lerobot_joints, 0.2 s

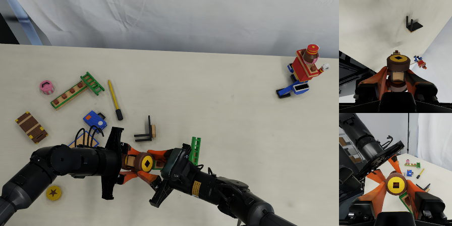R joints 32 87 -34 -46 -38 41, 239 24 218, 38 87 -31, 89 -43 -12, 51. L joints -30 77 -51 -43 43 -78, 246 57 202, 26 -61 -75, 92 -9 39, 42. Camera -17 -42 989, 46 2 -89, 4 -100 0
{"right_j1.pos": 31.9, "right_j2.pos": 86.6, "right_j3.pos": -34.1, "right_j4.pos": -46.3, "right_j5.pos": -37.9, "right_j6.pos": 41.0, "right_grip.pos": 51, "left_j1.pos": -29.6, "left_j2.pos": 77.1, "left_j3.pos": -50.6, "left_j4.pos": -43.0, "left_j5.pos": 42.8, "left_j6.pos": -78.2, "left_grip.pos": 43}

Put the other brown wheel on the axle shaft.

{"right_j1.pos": 31.9, "right_j2.pos": 86.5, "right_j3.pos": -34.1, "right_j4.pos": -46.4, "right_j5.pos": -37.8, "right_j6.pos": 41.0, "right_grip.pos": 16, "left_j1.pos": -29.7, "left_j2.pos": 77.1, "left_j3.pos": -50.6, "left_j4.pos": -43.0, "left_j5.pos": 42.8, "left_j6.pos": -78.3, "left_grip.pos": 0}
